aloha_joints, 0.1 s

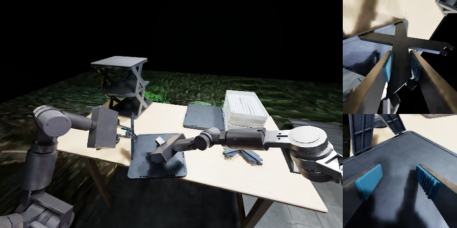R joints -14 100 146 41 -63 9 -13, 535 91 28, 47 62 -63, 80 -61 0, 58. L joints -129 -94 109 -111 -23 102 -120, 529 200 137, 56 -46 -69, 79 6 61, 29. Torso joints 0. Base. Camera 53 1 545, 84 1 -54, 1 -100 0
[-2.259, -1.636, 1.909, -1.934, -0.397, 1.775, -2.091, 0.39, -0.246, 1.746, 2.551, 0.707, -1.091, 0.149, -0.232, 0.78, 0.000, 0.000, 0.000, 0.000]

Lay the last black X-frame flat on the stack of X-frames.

[-2.279, -1.638, 1.909, -1.932, -0.404, 1.791, -2.099, 0.00, -0.245, 1.745, 2.548, 0.705, -1.086, 0.159, -0.224, 0.79, 0.000, 0.000, 0.000, 0.000]
